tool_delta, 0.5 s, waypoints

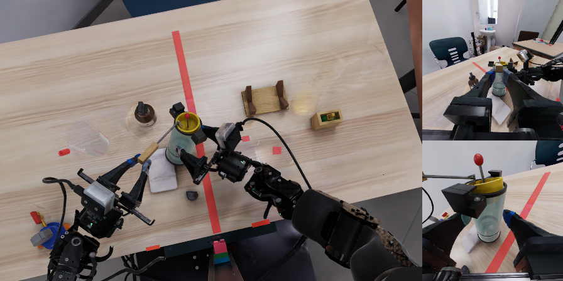R -54 695 158, -85 12 52, 51 45 73, 60. L -123 593 91, 55 3 83, 83 -1 -55, 13. Camera 779, 1 98 21, 100 -1 0

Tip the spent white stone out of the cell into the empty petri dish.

R501499500500500500460 L521500496500495501487
